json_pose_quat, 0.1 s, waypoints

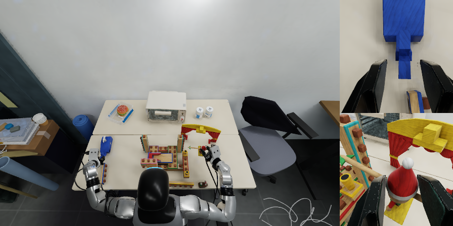R 308 -262 174, 86 44 -26, 45 -89 -3, 33. L 314 389 59, 71 2 -71, 2 -100 0, 37. Camera -111 -44 1030, 63 -2 -78, -2 -100 1
{"right": {"position": [0.308, -0.262, 0.174], "rotation": [0.151, -0.774, -0.176, -0.589], "gripper": 0.033}, "left": {"position": [0.314, 0.389, 0.059], "rotation": [0.006, -0.924, -0.009, -0.381], "gripper": 0.037}}

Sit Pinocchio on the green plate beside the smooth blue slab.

{"right": {"position": [0.285, -0.193, 0.223], "rotation": [0.262, -0.716, -0.175, -0.623], "gripper": 0.019}, "left": {"rotation": [0.004, -0.924, -0.009, -0.383], "gripper": 0.036}}
